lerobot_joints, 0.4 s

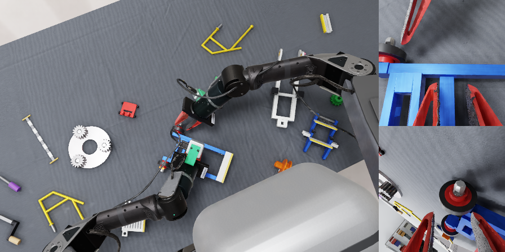R joints 16 151 -81 -6 -44 102, 413 -8 62, -3 67 -74, -64 -59 -50, 36. L joints 4 151 -49 83 70 -55, 326 -6 38, 48 -53 -70, -75 -67 0, 23. Camera 217 68 923, 21 -10 -97, -44 -90 0
{"right_j1.pos": 16.4, "right_j2.pos": 150.7, "right_j3.pos": -80.5, "right_j4.pos": -5.5, "right_j5.pos": -43.9, "right_j6.pos": 102.1, "right_grip.pos": 40, "left_j1.pos": 4.4, "left_j2.pos": 151.3, "left_j3.pos": -49.4, "left_j4.pos": 83.2, "left_j5.pos": 70.0, "left_j6.pos": -55.1, "left_grip.pos": 25}

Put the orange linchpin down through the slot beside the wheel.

{"right_j1.pos": 16.4, "right_j2.pos": 150.7, "right_j3.pos": -80.5, "right_j4.pos": -5.5, "right_j5.pos": -43.9, "right_j6.pos": 102.1, "right_grip.pos": 40, "left_j1.pos": 4.5, "left_j2.pos": 150.4, "left_j3.pos": -48.6, "left_j4.pos": 82.6, "left_j5.pos": 70.5, "left_j6.pos": -55.2, "left_grip.pos": 24}
